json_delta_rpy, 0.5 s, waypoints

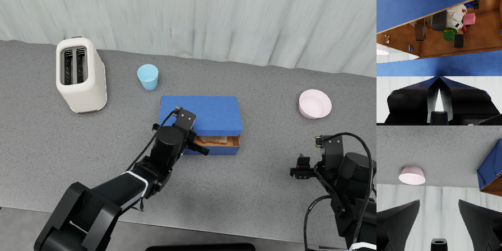R 284 -299 209, 71 -1 -71, 2 100 0, 60. L 394 30 182, 76 -43 -50, 49 87 -1, 0. Camera 60 52 956, 40 -2 -92, -2 -100 1

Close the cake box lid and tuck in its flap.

{"right": {"position": {"x": 0.0, "y": 0.2, "z": 0.0}, "grip": 0.72}, "left": {"position": {"x": -5.5, "y": 0.9, "z": -9.5}, "rotation": {"roll": 1.0, "pitch": 1.8, "yaw": -0.1}}}
